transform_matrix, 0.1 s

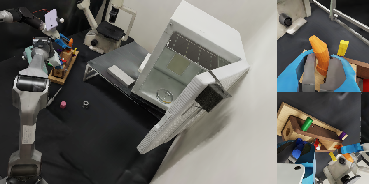R 472 76 122, 56 29 -78, 28 81 51, 22. L 656 175 106, 67 -54 -50, -64 -77 -2, 22. Camera -174 -509 867, 74 13 -66, 47 -80 37
right matrix: -0.780 0.283 0.558 0.472 0.504 0.813 0.292 0.076 -0.371 0.509 -0.777 0.122; gripper: 0.022
left matrix: 0.377 -0.635 0.674 0.656 -0.330 -0.772 -0.543 0.175 0.866 -0.018 -0.500 0.106; gripper: 0.022

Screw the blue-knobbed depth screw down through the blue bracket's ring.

right matrix: -0.669 0.489 0.559 0.478 0.716 0.626 0.310 0.081 -0.198 0.608 -0.769 0.113; gripper: 0.008
left matrix: 0.377 -0.636 0.673 0.656 -0.336 -0.771 -0.541 0.176 0.863 -0.022 -0.504 0.105; gripper: 0.006
